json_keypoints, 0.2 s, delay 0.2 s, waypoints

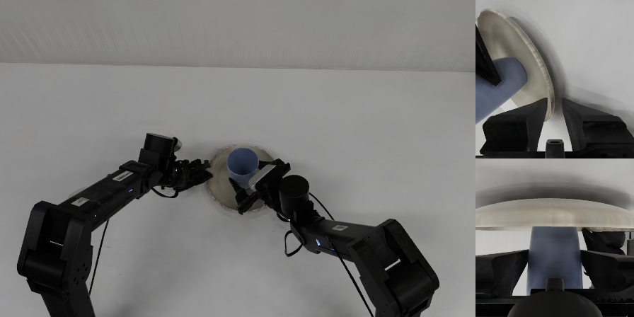R 423 0 57, 67 68 -28, -71 70 0, 72. L 423 98 19, 32 -62 -72, -3 75 -66, 20. Camera 12 -10 881, 48 3 -88, 4 -100 -1
{"right": {"points": [342.3, -82.0, 90.4, 456.2, -32.5, 57.0, 390.3, 32.4, 56.7]}, "left": {"points": [384.3, 171.6, 105.1, 422.4, 112.7, 5.7, 423.5, 82.6, 32.0]}}

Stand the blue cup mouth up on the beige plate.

{"right": {"points": [342.2, -83.4, 79.1, 447.7, -26.0, 44.6, 397.8, 23.0, 44.3]}, "left": {"points": [384.7, 170.9, 106.4, 423.2, 111.9, 7.2, 423.9, 81.4, 33.9]}}
